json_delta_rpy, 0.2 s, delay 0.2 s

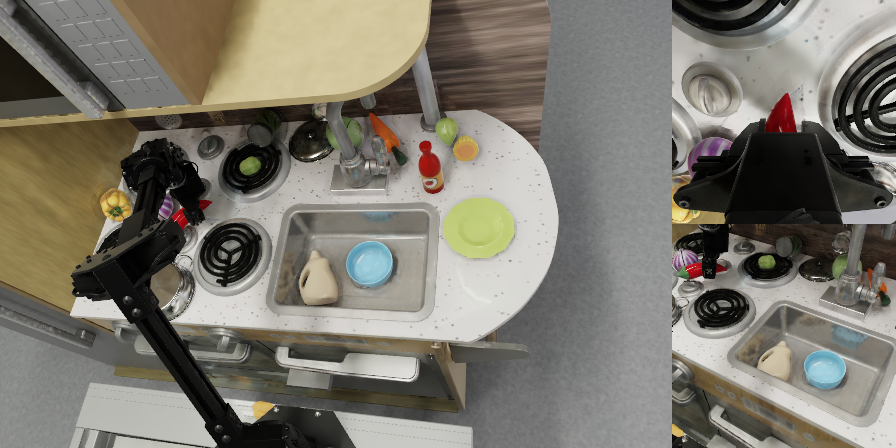R 360 253 46, -3 20 -98, -76 -64 -11, 26. Camera 5 -251 702, 43 32 -84, 17 -95 -27

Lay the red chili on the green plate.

{"arm": {"position": {"x": -16.3, "y": -52.5, "z": 7.9}, "rotation": {"roll": 0.0, "pitch": -0.2, "yaw": 0.2}, "grip": 0.00}}
